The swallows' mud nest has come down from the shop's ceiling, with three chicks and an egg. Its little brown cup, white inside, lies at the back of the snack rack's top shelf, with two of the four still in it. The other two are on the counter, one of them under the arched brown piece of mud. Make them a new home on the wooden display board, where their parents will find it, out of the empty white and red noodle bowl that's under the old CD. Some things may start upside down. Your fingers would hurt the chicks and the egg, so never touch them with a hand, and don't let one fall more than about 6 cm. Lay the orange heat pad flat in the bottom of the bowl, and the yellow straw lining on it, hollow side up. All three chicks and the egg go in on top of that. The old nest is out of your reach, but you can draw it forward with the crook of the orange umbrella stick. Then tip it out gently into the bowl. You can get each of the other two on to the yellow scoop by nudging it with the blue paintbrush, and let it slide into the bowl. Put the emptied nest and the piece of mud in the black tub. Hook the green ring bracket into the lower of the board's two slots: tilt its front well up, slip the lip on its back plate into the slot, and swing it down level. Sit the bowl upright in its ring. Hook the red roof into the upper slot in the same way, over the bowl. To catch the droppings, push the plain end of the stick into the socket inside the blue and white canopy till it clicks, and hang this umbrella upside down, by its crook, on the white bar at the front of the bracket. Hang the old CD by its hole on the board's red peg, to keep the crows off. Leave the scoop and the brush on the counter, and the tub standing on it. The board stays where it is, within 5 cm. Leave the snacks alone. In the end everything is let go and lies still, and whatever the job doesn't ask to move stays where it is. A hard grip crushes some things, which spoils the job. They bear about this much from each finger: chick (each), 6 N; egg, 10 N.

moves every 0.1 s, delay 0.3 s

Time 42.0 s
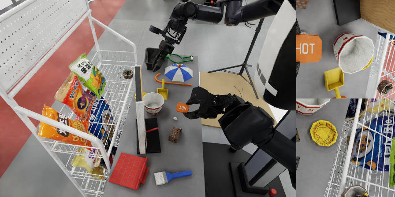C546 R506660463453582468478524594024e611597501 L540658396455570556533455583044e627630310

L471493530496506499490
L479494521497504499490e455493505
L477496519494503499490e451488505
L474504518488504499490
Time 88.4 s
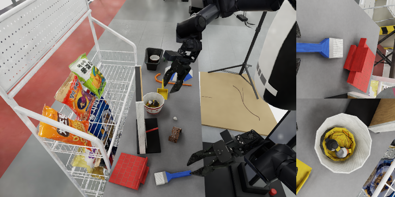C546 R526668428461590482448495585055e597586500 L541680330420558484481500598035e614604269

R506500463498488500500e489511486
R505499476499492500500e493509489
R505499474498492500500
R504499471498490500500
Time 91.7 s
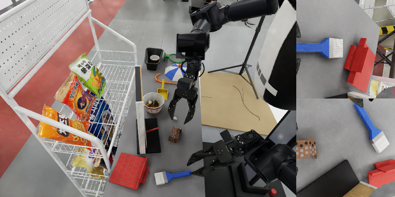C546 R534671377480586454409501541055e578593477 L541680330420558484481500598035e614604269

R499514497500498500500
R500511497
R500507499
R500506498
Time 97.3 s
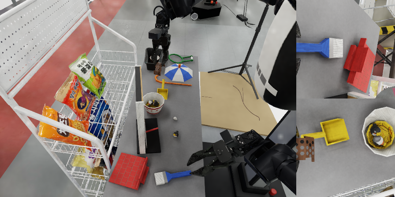C546 R515652469494599485408501539033e591560503 L541680330420558484481500598035e614604269

R491496538504501499490
R494497526
R494498526502501500490
R493498530503500499490
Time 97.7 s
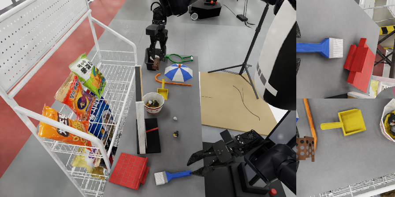C546 R512651480496599489408501539033e591558503 L541680330420558484481500598035e614604269

R492498539504501499490
R494498525
R494501524502501499490
R494503525503500499490
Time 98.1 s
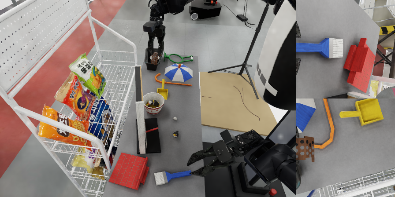C546 R510651492498600493408500539033e591558503 L541680330420558484481500598035e614604269

R494504528503501499490
R496504522502501499490
R496503516e496508497
R498503512501500499490
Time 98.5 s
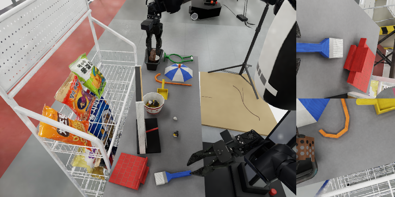C546 R508652502499600496408500539033e589559502 L541680330420558484481500598035e614604269

R497503508
R496502507501500500490
R497501507
R497501506
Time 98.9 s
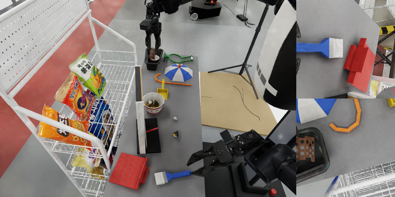C546 R507654508500600498408501540033e588562500 L541680330420558484481500598035e614604269

R498501507
R498502507501500500490
R498501504
hold
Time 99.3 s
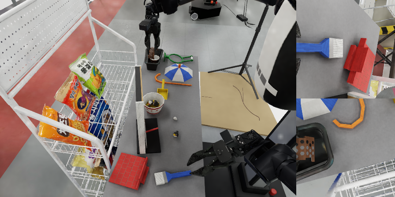C546 R506655511500600499408500540033e586562499 L541680330420558484481500598035e614604269

hold
hold
hold
hold
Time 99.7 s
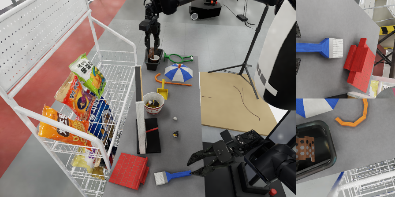C546 R506656512500600500408500540033e586564499 L541680330420558484481500598035e614604269

R499507501
R499515501
R500524501
R500526500
R501517500
R501514500
R499515499
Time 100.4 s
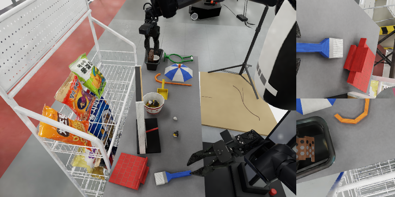C546 R506664512500600500408500539033e584567497 L541680330420558484481500598035e614604269

R500517499
R500512500
R500508500
R499507499
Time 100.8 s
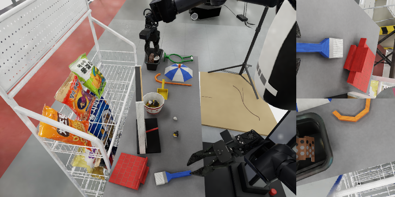C546 R506670512500600500408500539033e583570495 L541680330420558484481500598035e614604269

R499508499
R499508499
R500507500
R499507499
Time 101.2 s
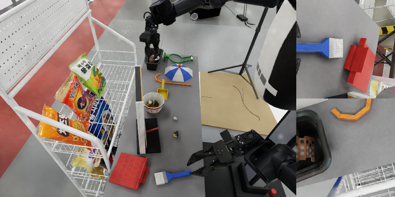C546 R506673512500600500408500539033e582572494 L541680330420558484481500598035e614604269

R499504499500501500514
R499501499500501500509
R499499500500500500507
hold
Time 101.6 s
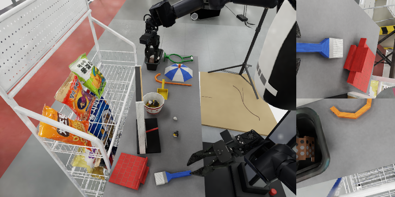C546 R506676512500600500408500540033e581574493 L541680330420558484481500598035e614604269

hold
hold
hold
hold
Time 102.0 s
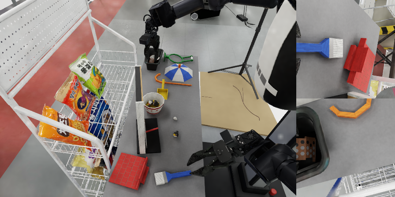C546 R506676512500600500408500540040e582573493 L541680330420558484481500598035e614604269

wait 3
R500489499
R500478499
R502474494493498502500
R505478488486495504500
R509489483483495505500
R510498477483495505500
R514507472483494505493
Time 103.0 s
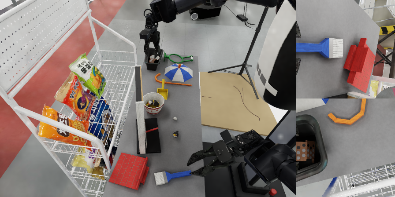C546 R507667509498599490407502536040e585570497 L541680330420558484481500598035e614604269

R516509472483494505493
R517510472483494504495
R516511471483494504500
R517511471484495504500
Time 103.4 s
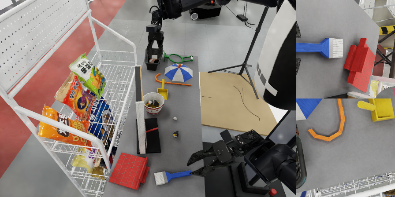C546 R511667498493593465404503527036e592572502 L541680330420558484481500598035e614604269

R518511471484495504500
R512508483490497503500
R510507486493498502500
R507502481492498502500
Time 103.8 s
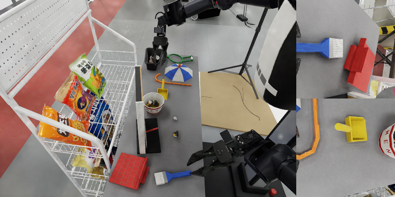C546 R517670484491581442402502518035e596578503 L541680330420558484481500598035e614604269

R508503481492497502500
R507503484493498502500
R504503491496499501500
R504502493497499500500
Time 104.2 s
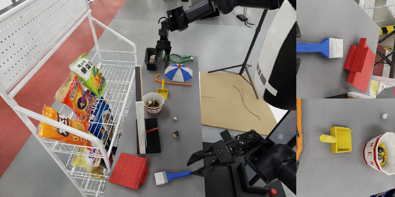C546 R521671478491574434401501514035e597582502 L541680330420558484481500598035e614604269

R502500492497499501500
R503501492497499501500
R502500493
R502500493498500500500
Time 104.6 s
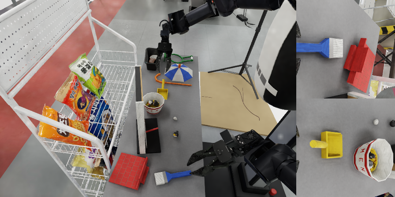C546 R522672474492571430401500512035e597585501 L541680330420558484481500598035e614604269

R503500493497499500500e503506499
R503500494
R501501496
hold
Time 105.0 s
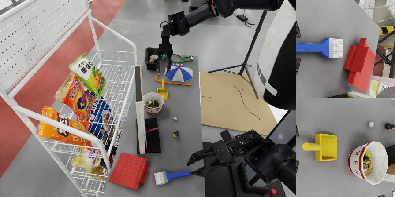C546 R523671471492568427401500511035e597586501 L541680330420558484481500598035e614604269

hold
hold
hold
hold
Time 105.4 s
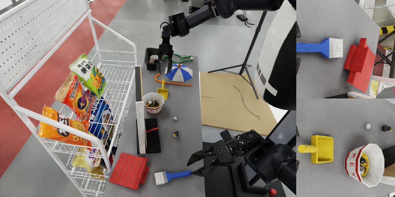C546 R523672470492567427401500511035e598587500 L541680330420558484481500598035e613604269

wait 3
R499507494 L492506498
R498513487499501501500 L484511497
R499516482 L480511496
R501514485 L482509498
R500511488 L486508498500500501500
R500509491 L488506499e502506505
R501506494 L492503500e503505504
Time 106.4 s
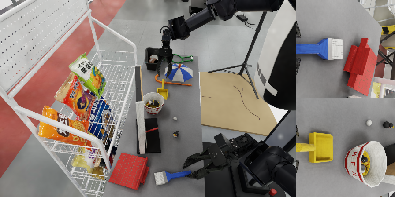C546 R522677465491567426401499512035e597589499 L535685329420558484481500598035e613605270

R501505495 L494503499
R500506494 L495505500
R500507493 L494505500
R501506493 L492504500
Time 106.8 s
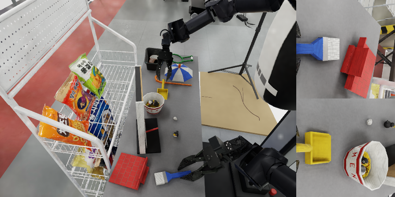C546 R522679462491567426401499512035e596591497 L532687328420557484481500598035e613607271

R501506494 L492503500
R501504496 L494501500
R501502498500500499465 L497500501500500501466
R501501500500500499465 L498500501500500501466
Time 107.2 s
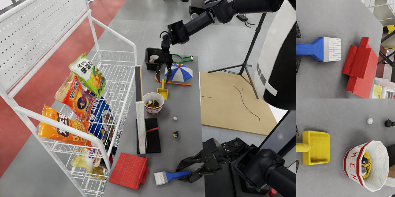C546 R522681460491567426401499512035e596592497 L530689327420558484481500598035e612607272

R501501499500500500474 L499500502500500500475
R500500499500500500488 L499500501500500500485
R501500499500500500488 L499500501500500500485
R501500500500500500488 L499500501500500500484
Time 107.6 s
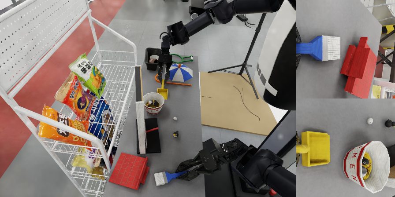C546 R522682460491567426401500512014e596592496 L529689327419557484481501598017e612608272

hold
hold
hold
hold
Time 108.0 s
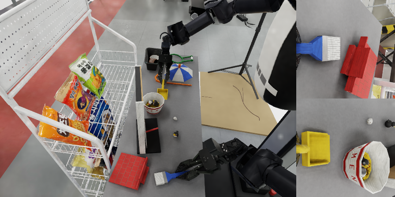C546 R522682459491567426401500512014e597590498 L529689328420557484481501598017e612607272

R500489500 L500487500
R500479500 L500475500
R508465496 L497466505498506498490
R519459489 L495465510495512495490
R528469482 L493472511494513495490
R531482476 L493481511495512496490
R532491476 L495488510496511496490
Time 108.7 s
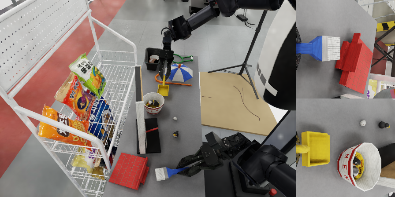C546 R526670460490567427401500514014e603583505 L529679330422561488489505599017e609601268

R522499473 L494489509495510496490
R514507466500500500490 L494490509495511496490
R513511464 L493490510496511497490
R509514466 L494491509495511496490
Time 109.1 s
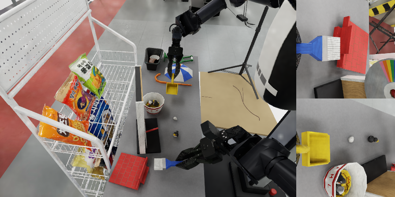C546 R536666451490567427401499513014e612576511 L528675334426567496506513599017e605593264

R504517467499500499490 L495491511495511496490
R502518466e493516493 L493489510495510497490
R502517471500501500490e494516493 L493490511494512495490
R499514472 L492489514494515494490
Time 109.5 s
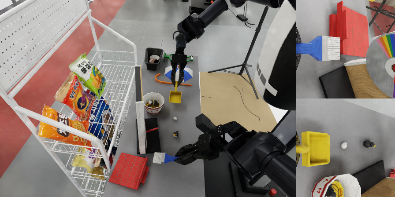C546 R538672438489567427401499514014e612578510 L527673339431572503524518595017e601590263

R500507483 L489486517494516494490
R501501493 L490487517493516494490e482504510
L490487518494516494490e479507513
L491488518494516494490
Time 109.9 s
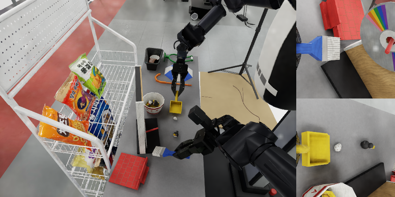C546 R539678428489567427401500515014e610583508 L527671344440580509545524586017e595588265

L491488517493516494490
L492489519494516494490
L494491520494516494490
L496493519493516494490
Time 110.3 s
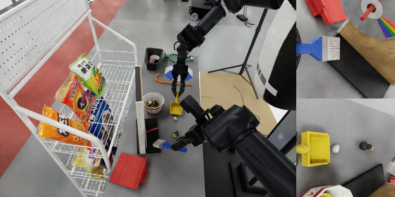C546 R539678428489567427401500515014e609583508 L525668350452587513567526570017e585590271

L498493520493516493490
L498494520493516493490
L499495521493516493490e466483530
L500496521493516493490e467478530
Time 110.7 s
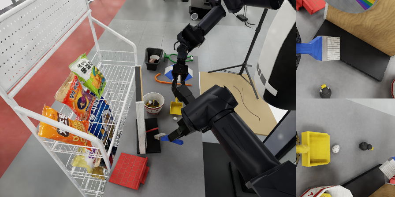C546 R539678428489567427401500515014e609583508 L524666357466593514584524549017e572590281

L501498520492517494490
L503499521492517494490
L507501523492517494490e473470535
L506502520492516495490
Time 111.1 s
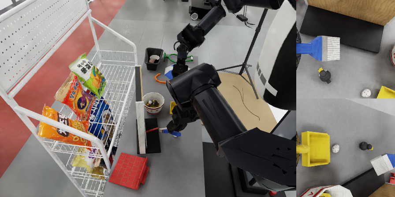C546 R539678428489567427401499515014e609583508 L526665365480597511595517526017e560584294

L503502512494510497490
L502502509495508498490
L504503510495508496490e489472522
L505502511496509497490e489469523
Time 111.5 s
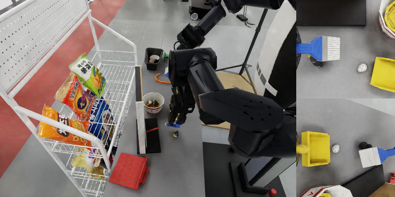C546 R539678428489567427401499515014e609583508 L529665374490599505599510505017e551574306

L500501504496507499490
L499501501497504499490
L501501504498504499490e496484513
L502501505498504498490e496481515
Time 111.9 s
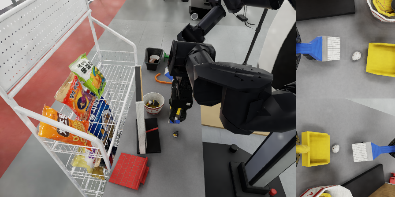C546 R539678428489567427401499515014e609583508 L531666378495600501600505494017e547566314

L502501503497505498490
L500502504497504499490
L501502504498504499490
L501501502e499492508
